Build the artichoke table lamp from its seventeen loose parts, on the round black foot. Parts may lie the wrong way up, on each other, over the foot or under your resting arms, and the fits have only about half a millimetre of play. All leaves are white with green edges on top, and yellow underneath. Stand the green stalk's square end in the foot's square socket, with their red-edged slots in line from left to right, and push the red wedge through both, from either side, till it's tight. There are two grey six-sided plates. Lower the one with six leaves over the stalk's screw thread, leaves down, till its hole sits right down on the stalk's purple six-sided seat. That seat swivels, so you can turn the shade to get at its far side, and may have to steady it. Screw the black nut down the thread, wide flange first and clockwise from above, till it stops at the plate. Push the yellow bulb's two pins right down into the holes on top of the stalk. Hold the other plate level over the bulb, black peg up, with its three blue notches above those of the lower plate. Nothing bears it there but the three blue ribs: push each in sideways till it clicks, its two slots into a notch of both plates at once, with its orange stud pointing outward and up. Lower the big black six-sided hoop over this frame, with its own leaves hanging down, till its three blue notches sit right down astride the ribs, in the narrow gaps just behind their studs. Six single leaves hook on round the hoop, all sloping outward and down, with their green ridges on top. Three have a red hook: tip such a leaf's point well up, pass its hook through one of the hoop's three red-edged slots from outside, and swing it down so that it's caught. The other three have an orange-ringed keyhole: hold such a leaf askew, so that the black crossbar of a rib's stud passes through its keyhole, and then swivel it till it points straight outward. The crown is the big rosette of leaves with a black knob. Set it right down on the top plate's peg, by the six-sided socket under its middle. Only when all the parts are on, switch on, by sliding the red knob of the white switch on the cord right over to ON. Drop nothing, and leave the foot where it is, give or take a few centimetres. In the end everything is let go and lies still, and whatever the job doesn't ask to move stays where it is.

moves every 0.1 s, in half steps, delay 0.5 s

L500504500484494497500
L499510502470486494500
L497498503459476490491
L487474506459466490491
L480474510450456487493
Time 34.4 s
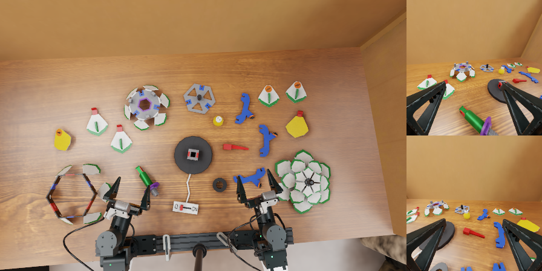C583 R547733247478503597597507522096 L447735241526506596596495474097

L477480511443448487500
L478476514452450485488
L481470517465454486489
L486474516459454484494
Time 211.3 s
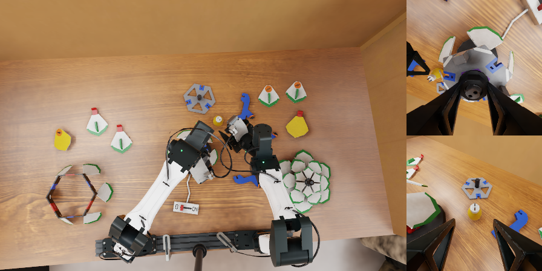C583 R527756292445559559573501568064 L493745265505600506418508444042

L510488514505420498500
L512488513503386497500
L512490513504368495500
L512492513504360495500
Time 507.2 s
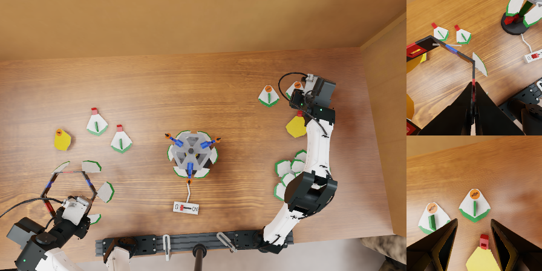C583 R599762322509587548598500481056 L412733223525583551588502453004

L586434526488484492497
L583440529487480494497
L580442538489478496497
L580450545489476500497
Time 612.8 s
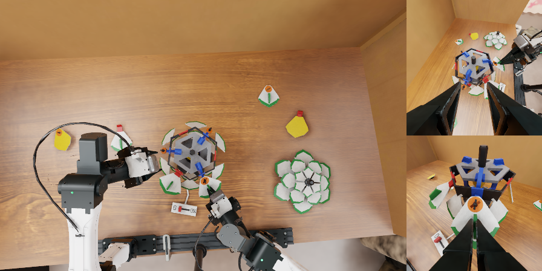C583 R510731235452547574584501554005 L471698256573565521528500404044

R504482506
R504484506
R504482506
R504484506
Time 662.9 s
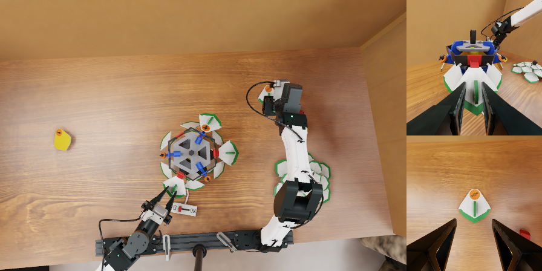C583 R572762317499587550600500501060 L478734234552518584585499448026

L490446499506494494500
L490470503503492497500
L490476503503494497500
L490474503503494497500
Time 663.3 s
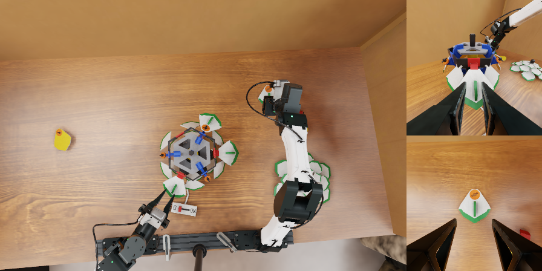C583 R572762317499587550600500501060 L476726231552518583585499447026

L493474502505494498500
L493472502505496498500
L492472504505494498500
L493472502505496498500
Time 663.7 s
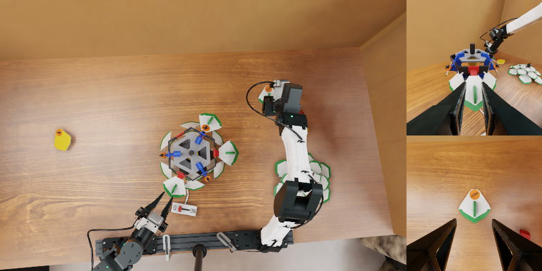C583 R572762317499587550600500501060 L476722231552517584585499447026

L493472502505496498500
L493472502505494498500
L493472502505496498500
L492472504505494498500
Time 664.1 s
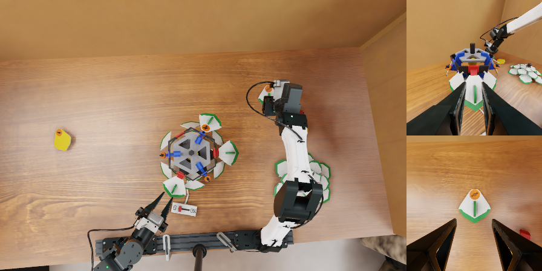C583 R572762317499587550600500501060 L476723231552517584585499447026

L493472502505496498500
L493472502505496498500
L493472502505496498500
L495472502505496498500
L495472502505496498500
L493472502505496498500
L493472502505496498500
L495472502505496498500
L496472501505496498500
L495472502505496498500
L492472504505496498500
L493472502503496497500
R502490507503500499500 L496472501505496498500
R502480513505500498500 L496472501506496496500
R502500526506498500481 L493472502506496496500
R501522539506498500481 L493474502505496498500
R501528532503498499491 L493474502505496498500
R502542526498500499486 L495474502503496497500
R501534528501500498486 L495474502503496497500
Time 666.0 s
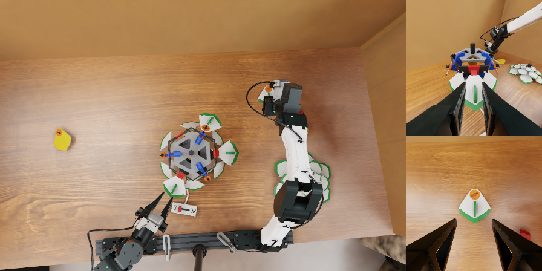C583 R572762317499587550600500501060 L476722231552517584585499448026

R501528532503498499493 L495474502505496498500
R498518523 L495474502505496498500
R497516520 L495474502503496497500
R498514523 L495474502503496497500
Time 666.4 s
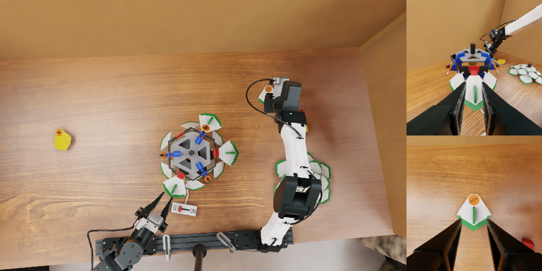C583 R572766321500586550600500501034 L476722231552517584585499448026

R498514523 L495474502505496498500
R498514518 L495474502505496498500
R497506514 L495474502505496498500
R497500514 L495474502505496498500
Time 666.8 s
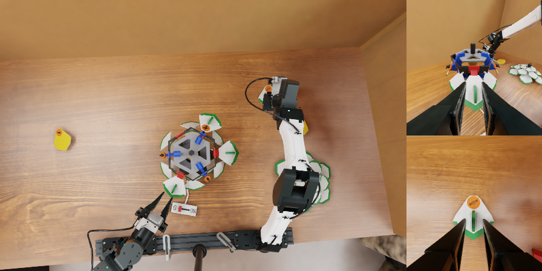C583 R573771324500586550600500501028 L476722231552517584585499448026

R497502509 L495474502505496498500
R495508502500500500500 L495474502505496498500
R492514497 L492474504503496497500
R493520491496500501500 L495478502503496497500
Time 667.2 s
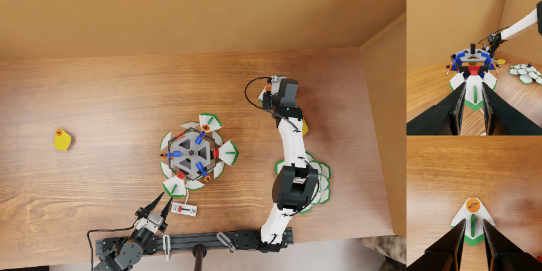C583 R573773325500586550600500501028 L476722231552517584585499448026

R493520491 L497486501
R495520490 L497494501
R495520490 L497494503
R495520490 L497494501
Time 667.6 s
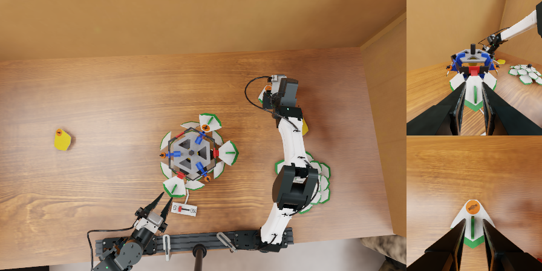C583 R573772326500586551600500501028 L476721231552516584585499448026

R495520490 L497494501
R496518492 L497494501
R496518492 L497494501
R496516494 L497494501
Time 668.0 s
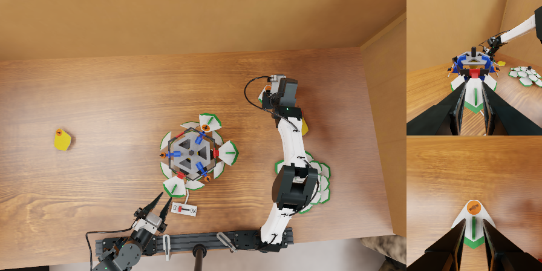C583 R572772326500586551600500501028 L476720231551515585586499449026

R496516494 L497494501
R498514495 L497494501
R498516495 L497496501
R498514493
R498514493
R499514496
R499510497
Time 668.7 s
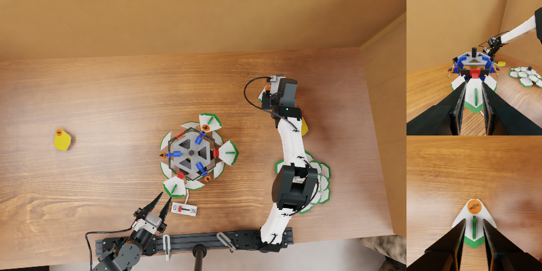C583 R572773326499586551600500501028 L475719231551514585586498449026

R499510497
R499510497
R499510497
R499510497
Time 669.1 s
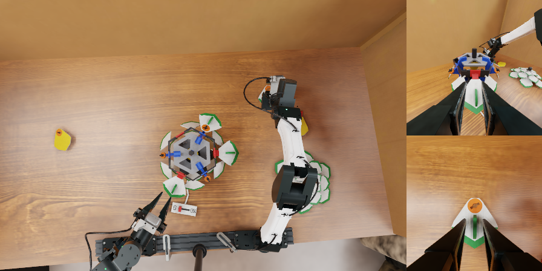C583 R572773325499586551600500501028 L475719231551514585586498449026

R499510497
R501506498
R501504498
hold
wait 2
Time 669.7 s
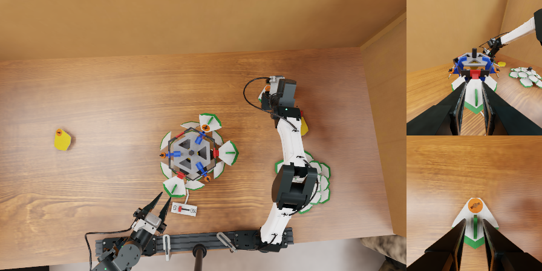C583 R572774325499587550600500501028 L475719231551514585586499449026

R503502499498500499473
R503502499498500499473
R503502499500500500492
hold
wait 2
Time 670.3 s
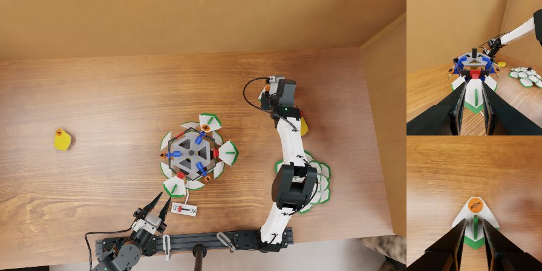C583 R572774325499587550600500501018 L475719231551514585586499449026

R500490500 L501490515495512509500
R498480499 L502480530490524516500
R490444492500496500496 L510466546486544523506
R481408487501490498496 L528460541482566528506
R459374473507474498496 L539458535481580529510
R437346468518458498496 L543452528485586524507
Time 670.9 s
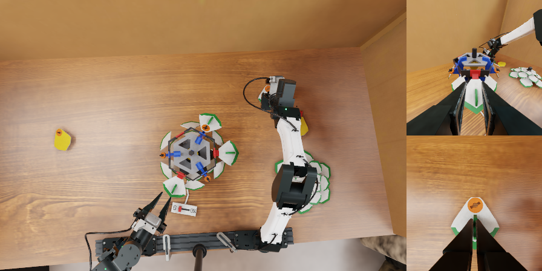C583 R572774325499587550600500501005 L475719232550515585586499450026

R426328457527446497496 L539446522493582521510
R419330442526440498496 L533444522500574517507
R419348429524438498496 L526444524506564515505
R418366420524436498496 L518446527508556513500
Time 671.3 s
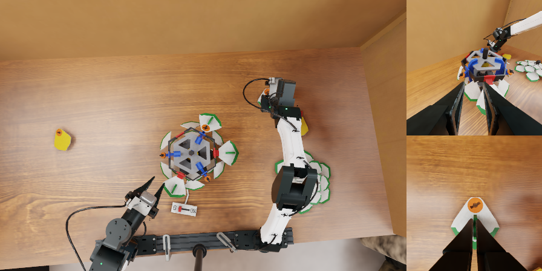C583 R570772320498590543600501503005 L470715245555539574580501440035

R418376412524436498496 L512458527509546510500
R418376406526434498496 L508466526512538508500
R422380401528434499496 L504474518511530506500
R424384395530434500496 L504478514509524503500
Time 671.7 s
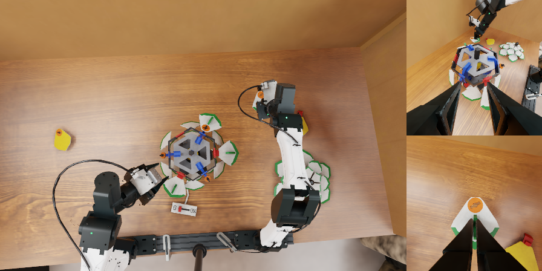C583 R560754313489587548597499525005 L473711250568556547559497419044

R427394388532434500496 L502484511506520502500
R429402382532434500496 L502488511504516501500
R431410376533434503496 L502490511504514501500
R434414373533434503496 L501490509503514499500
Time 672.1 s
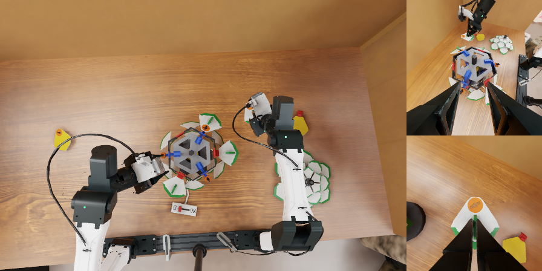C583 R547737297473584548583495555005 L474704255572563529539498408045

R436422368535434504496 L500492506503510499500
R439428364537434504496 L501494504503508497500
R443438359539434505496 L502496501504504495500
R446444356540434506496 L500498500502504494500
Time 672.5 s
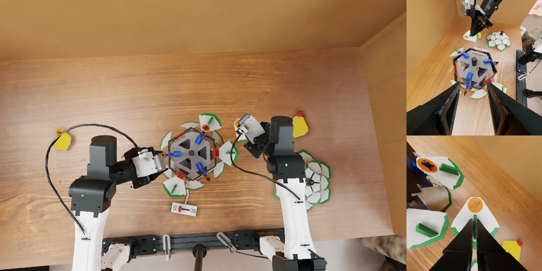C583 R539727282461579547566489574005 L475703257572565524533499405045

R452456358542434506496
R456464360542434508496
R459488405533448507496
R461508448527460507496
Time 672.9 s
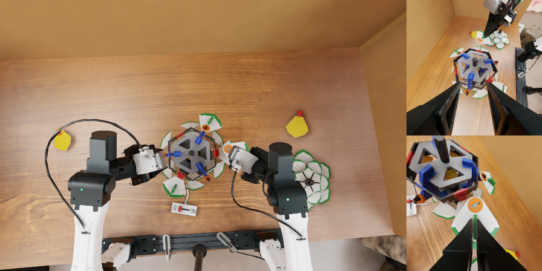C583 R529717259445573542538477590005 L474702258572566522529500404045

R471516486517476506496
R480516495509486505496
R485502499507490505496 L503504499
R488500498505492504496 L500506500
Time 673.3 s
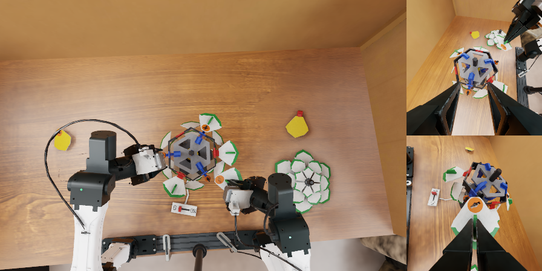C583 R524714240434566536514464592005 L474702258572566522529501404045

R488498498505492504496 L500506500
R489498496505494504496 L500506500
R491498497505494504496 L500506500
R492496497503496503496 L500506500
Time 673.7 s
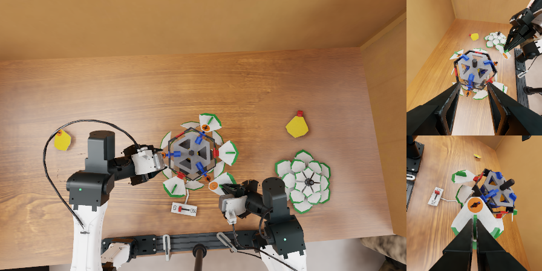C583 R520719239430563533505457590005 L475701258574564522527501404045

R493494495503496503496 L500506500
R496492494503496503496 L500506500
R496490494503496503496 L500506500
R496490494503496503496 L500506500
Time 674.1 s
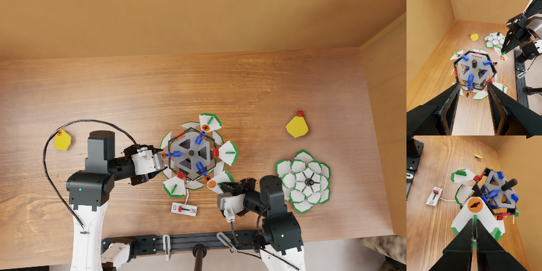C583 R519720240429562533504457590005 L475701258574564521527501404045

R496488494503496503496 L500506500
R496488492505496504496 L500506500
R496488492505496504496 L500504500
R496488492505496504496
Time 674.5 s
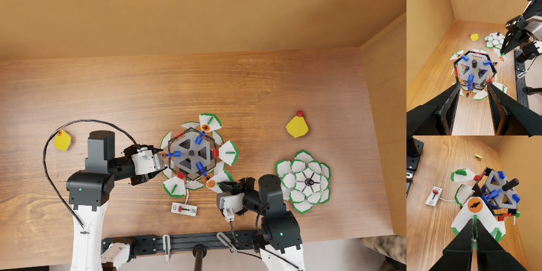C583 R518721240429562533503457590005 L475701258574564521527500404045

R496486492505496504496
R496486492505496504496
R496486492505496504496
R496486494505496504496
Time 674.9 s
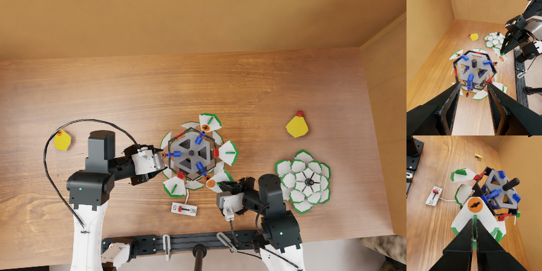C583 R518721240429563532503457590005 L475701258574564521527500404045

R496486494505496504496
R498486495505498504496
R498486495505498504496
R498488495
R498488495
R498490495
R498490493
R498490493
R498490495
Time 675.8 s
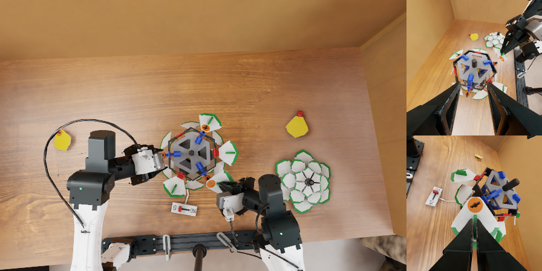C583 R518721240429562532503457590005 L475701258574564521527500404045

R498490495
R498490495
R498490495
R498490495
R498490495
R498492495
R499494497
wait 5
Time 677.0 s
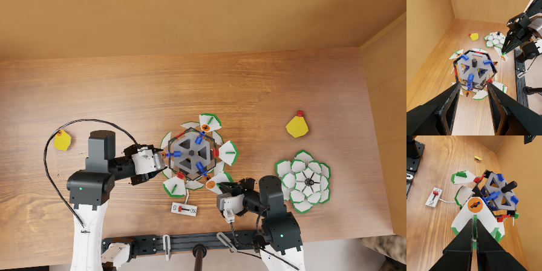C583 R518720239428561533503455589005 L475702258574564521527500404045

hold
R499504502
R498508506
R498514506497502501496
R498518506
R498520506
R498520506
R498522506494502500496
